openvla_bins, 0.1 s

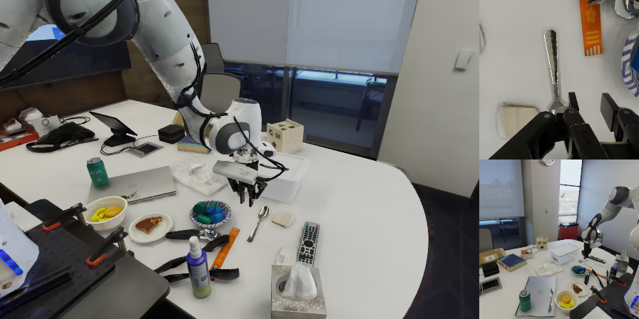R 24 141 891, 2 88 47, -86 -23 45, 30. Camera 659, -3 -88 -48

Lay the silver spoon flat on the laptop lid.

133 135 130 128 126 127 86
